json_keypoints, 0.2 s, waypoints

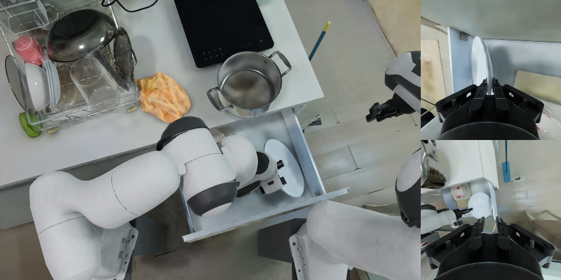R 365 -477 154, -5 25 -97, 17 -95 -26, 30. L 257 -210 -184, 13 -27 -95, -41 86 -30, 10. Camera -25 7 1126, 29 1 -96, 4 -100 0
{"right": {"points": [371.1, -506.9, 270.3, 361.1, -452.8, 160.7, 369.9, -500.7, 147.8]}, "left": {"points": [241.1, -177.4, -69.6, 250.6, -197.1, -188.6, 262.7, -222.6, -179.7]}}

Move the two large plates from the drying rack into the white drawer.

{"right": {"points": [371.3, -506.9, 270.3, 361.4, -452.8, 160.7, 370.1, -500.8, 147.9]}, "left": {"points": [237.7, -177.1, -106.5, 249.5, -201.8, -223.8, 257.6, -219.1, -217.6]}}
